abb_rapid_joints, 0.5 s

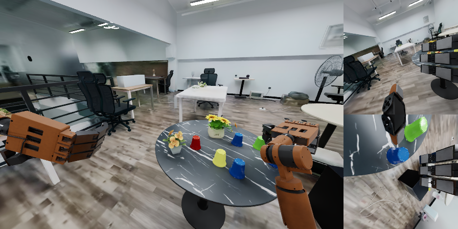R joints 137 -82 -94 -101 -59 75 21, 576 -566 113, -1 0 -100, 34 94 0, 74, tips -132 -45 138, -176 -128 131, -154 -158 128, -129 -184 115. L joints -136 -39 -102 100 -125 -112 -67, 492 404 242, 94 27 -19, 32 -90 29, 87, tips -133 50 136, -179 148 125, -153 175 125, -127 201 113. Torso joints 299. Base. Camera 75 0 515, 92 1 -38, 1 -100 -1
T_ROB_R: MoveAbsJ [137.2,-82.3,-94.4,-101.1,-59.3,75.1,20.9], vmax, fine, tool0;
T_ROB_R: g_MoveTo 74.0;
T_ROB_R: Set_thumb [-131.7,-44.6,138.1];
T_ROB_R: Set_index [-175.8,-127.8,130.7];
T_ROB_R: Set_middle [-153.9,-158.3,128.2];
T_ROB_R: Set_ring [-129.3,-184.0,115.2];
T_ROB_L: MoveAbsJ [-136.3,-39.0,-101.9,100.3,-125.5,-111.6,-67.2], vmax, fine, tool0;
T_ROB_L: g_MoveTo 86.6;
T_ROB_L: Set_thumb [-133.0,49.7,136.2];
T_ROB_L: Set_index [-179.2,147.7,125.4];
T_ROB_L: Set_middle [-153.2,175.4,125.1];
T_ROB_L: Set_ring [-127.4,200.8,112.6];
Set_torso [299.1];
Set_base [0.0,0.0,0.0];

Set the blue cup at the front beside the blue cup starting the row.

T_ROB_R: MoveAbsJ [137.9,-83.2,-94.3,-101.1,-59.4,75.8,19.2], vmax, fine, tool0;
T_ROB_R: g_MoveTo 73.1;
T_ROB_R: Set_thumb [-131.7,-45.3,137.6];
T_ROB_R: Set_index [-175.9,-127.9,130.6];
T_ROB_R: Set_middle [-154.0,-158.4,128.1];
T_ROB_R: Set_ring [-129.4,-184.1,115.1];
T_ROB_L: g_MoveTo 86.3;
T_ROB_L: Set_thumb [-132.9,49.4,136.5];
T_ROB_L: Set_index [-179.7,148.1,125.2];
T_ROB_L: Set_middle [-153.5,175.7,124.9];
T_ROB_L: Set_ring [-127.5,200.9,112.5];
